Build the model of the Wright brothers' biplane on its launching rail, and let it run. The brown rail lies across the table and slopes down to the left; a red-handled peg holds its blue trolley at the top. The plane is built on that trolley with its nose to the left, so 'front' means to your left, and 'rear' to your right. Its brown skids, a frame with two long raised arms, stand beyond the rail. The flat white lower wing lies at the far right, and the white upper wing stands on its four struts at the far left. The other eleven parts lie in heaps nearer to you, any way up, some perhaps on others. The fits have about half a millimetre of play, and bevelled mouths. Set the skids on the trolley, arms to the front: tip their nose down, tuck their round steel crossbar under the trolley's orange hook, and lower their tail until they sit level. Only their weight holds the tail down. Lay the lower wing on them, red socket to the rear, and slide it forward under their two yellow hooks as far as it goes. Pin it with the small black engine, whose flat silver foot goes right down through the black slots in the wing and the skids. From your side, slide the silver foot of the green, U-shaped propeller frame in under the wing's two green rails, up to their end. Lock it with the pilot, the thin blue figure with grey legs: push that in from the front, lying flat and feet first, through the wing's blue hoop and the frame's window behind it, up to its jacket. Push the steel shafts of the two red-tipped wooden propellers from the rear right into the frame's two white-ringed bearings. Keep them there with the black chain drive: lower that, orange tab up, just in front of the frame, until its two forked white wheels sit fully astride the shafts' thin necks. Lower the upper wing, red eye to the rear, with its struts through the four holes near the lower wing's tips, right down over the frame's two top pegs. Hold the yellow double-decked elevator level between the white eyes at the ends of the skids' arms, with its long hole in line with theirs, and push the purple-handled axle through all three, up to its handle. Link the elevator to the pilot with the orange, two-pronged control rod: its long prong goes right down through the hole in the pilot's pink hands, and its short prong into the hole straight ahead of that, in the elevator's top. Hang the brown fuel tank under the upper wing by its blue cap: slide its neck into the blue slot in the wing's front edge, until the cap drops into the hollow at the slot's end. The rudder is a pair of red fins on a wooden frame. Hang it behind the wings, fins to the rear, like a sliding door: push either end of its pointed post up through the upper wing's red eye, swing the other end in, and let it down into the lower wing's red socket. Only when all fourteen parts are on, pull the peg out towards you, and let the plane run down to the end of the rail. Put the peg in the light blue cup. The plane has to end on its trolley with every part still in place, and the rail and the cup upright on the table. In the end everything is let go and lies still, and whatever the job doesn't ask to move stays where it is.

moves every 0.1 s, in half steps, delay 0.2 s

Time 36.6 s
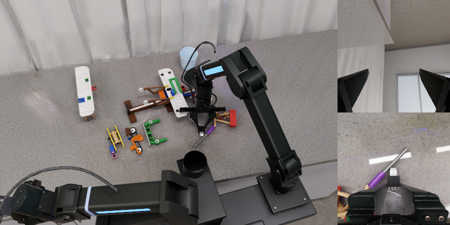C559 R532786400500594465400500500024 L397726302424565502496498400086

R501460497
R501480497
R501494497
R500494500
R500494500
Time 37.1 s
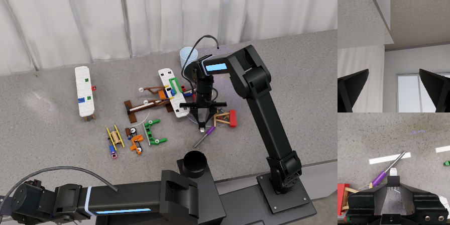C559 R532779400500594465400500500024 L397726302424565502496498400086

R500494500
R500496500
hold
hold
hold
hold
